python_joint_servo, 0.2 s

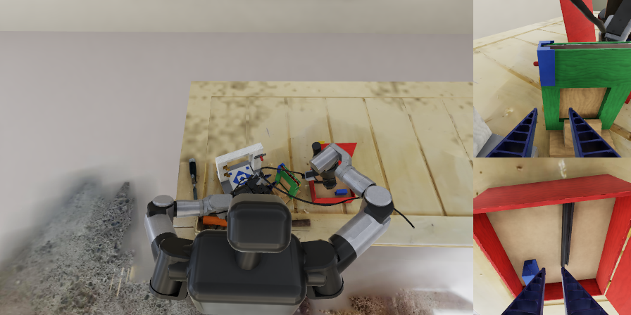R joints -73 -70 72 -84 -72 82 -142, 438 -407 86, 6 -26 -96, 100 -3 7, 21. L joints -55 37 -77 -101 -35 28 -3, 437 -127 119, 61 -77 -21, -79 -62 -1, 39. Camera -134 11 1269, 51 3 -86, 2 -100 -2
right.servo_j([-1.283, -1.219, 1.257, -1.468, -1.263, 1.428, -2.472])
right.gripper.move(0.021)
left.servo_j([-0.959, 0.650, -1.341, -1.761, -0.611, 0.495, -0.056])
left.gripper.move(0.039)

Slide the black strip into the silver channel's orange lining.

right.servo_j([-1.280, -1.217, 1.258, -1.464, -1.262, 1.425, -2.476])
left.gripper.move(0.040)
